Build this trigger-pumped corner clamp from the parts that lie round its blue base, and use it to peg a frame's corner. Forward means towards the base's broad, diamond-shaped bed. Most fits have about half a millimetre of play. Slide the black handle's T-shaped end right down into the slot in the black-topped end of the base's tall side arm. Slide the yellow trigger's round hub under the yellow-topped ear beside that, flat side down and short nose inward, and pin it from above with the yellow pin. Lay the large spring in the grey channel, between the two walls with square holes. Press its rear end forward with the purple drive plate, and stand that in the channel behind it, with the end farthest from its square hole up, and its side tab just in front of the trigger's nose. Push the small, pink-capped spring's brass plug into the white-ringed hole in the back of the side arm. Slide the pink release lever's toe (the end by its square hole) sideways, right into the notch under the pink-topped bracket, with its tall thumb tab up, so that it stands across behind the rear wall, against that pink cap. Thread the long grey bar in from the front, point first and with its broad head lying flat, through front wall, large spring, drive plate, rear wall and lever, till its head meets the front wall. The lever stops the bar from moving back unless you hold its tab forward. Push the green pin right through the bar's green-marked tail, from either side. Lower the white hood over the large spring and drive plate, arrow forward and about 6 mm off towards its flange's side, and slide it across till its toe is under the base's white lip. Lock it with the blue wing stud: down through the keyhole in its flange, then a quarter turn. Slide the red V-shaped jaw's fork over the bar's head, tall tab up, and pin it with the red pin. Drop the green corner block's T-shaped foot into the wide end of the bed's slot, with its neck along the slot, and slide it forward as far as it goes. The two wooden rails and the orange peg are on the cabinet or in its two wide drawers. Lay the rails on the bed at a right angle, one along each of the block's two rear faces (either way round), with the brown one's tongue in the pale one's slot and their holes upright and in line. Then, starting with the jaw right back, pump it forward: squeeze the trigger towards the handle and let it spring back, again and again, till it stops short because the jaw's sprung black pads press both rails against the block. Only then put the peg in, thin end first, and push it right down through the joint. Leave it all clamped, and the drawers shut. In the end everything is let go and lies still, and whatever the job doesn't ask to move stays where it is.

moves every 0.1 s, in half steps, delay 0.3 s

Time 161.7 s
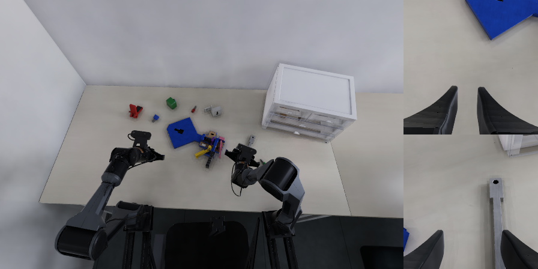C562 R545741351521558579593515465052 L441714336514590541598495479017

R514512491501506488482 L485502487496498504500
R512514491501506488491 L491502488
R512514491501506488500 L494502490
R508512494501506490500 L494502490
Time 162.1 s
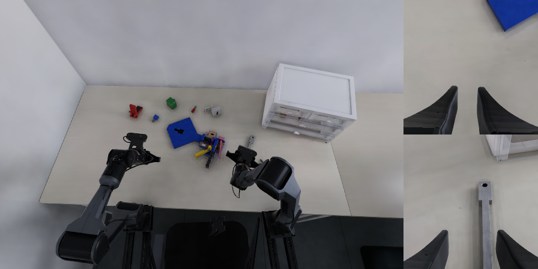C562 R548742350528554580592509462039 L436714333508592539599498484017

R506510496503506490500 L494502490
R502506498504504494500 L494502492
L496500494
L498500496
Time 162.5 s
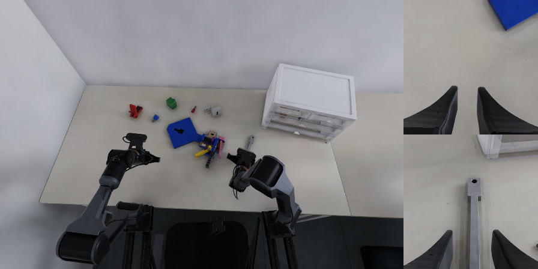C562 R551745348534552579591502460035 L435714333507592538599499484017

R496496502
R496496502
R496498500
R498498500
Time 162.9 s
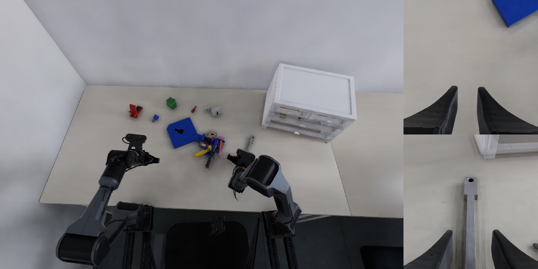C562 R552745348536550579591499459035 L435714332507592538599500484017

hold
hold
hold
R507508514
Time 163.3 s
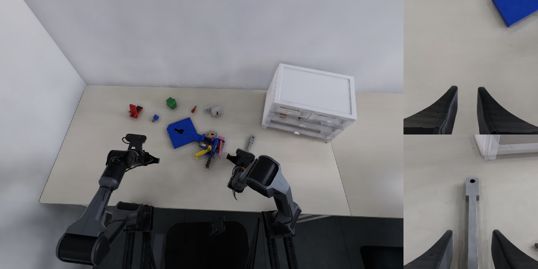C562 R551745348536550579591500459035 L435714332507592538599500484017

R513514525
R513514527
R509514526
R507514522
R505512520
